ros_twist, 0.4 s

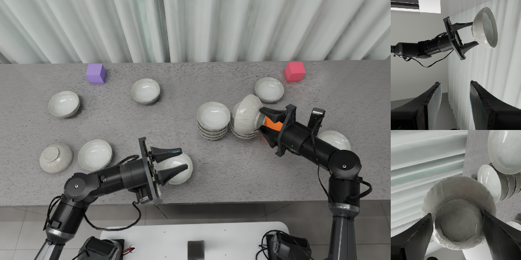R 314 -195 268, 73 58 -36, -41 -6 -91, 57. L 184 32 324, 29 -96 -3, 96 29 -3, 33. Camera 0 5 850, 44 -2 -90, -3 -100 0

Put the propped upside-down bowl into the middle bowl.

right_twist: {linear: {x: -0.139, y: 0.189, z: 0.079}, angular: {x: 0.42, y: -0.20, z: 0.60}}
right_gripper: {position: 0.016}
left_twist: {linear: {x: 0.004, y: 0.001, z: 0.001}, angular: {x: 0.00, y: 0.00, z: 0.02}}
left_gripper: {position: 0.032}
